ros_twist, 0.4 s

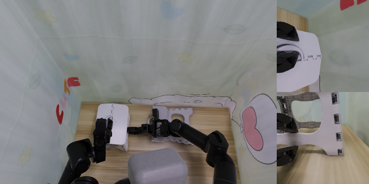R 375 139 40, 0 91 -41, 0 -41 -91, 33. L 390 247 223, 79 8 -61, 2 -99 -11, 29. Camera 65 39 1276, 43 3 -90, 5 -100 -1

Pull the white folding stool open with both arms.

right_twist: {linear: {x: -0.003, y: 0.000, z: -0.001}, angular: {x: 0.00, y: 0.00, z: 0.00}}
right_gripper: {position: 0.000}
left_twist: {linear: {x: 0.001, y: -0.002, z: -0.017}, angular: {x: 0.01, y: 0.00, z: 0.08}}
left_gripper: {position: 0.030}
